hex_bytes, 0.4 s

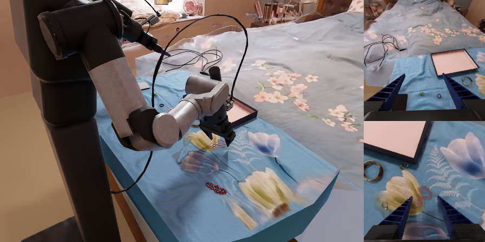R 141 667 845, 25 90 35, 81 0 -58, 69. L -80 465 1247, 74 57 36, 44 -1 -90, 103. Camera 695, 0 56 83, 100 0 0

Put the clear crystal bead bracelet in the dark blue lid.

7D0806877800800800563800800800800800800000
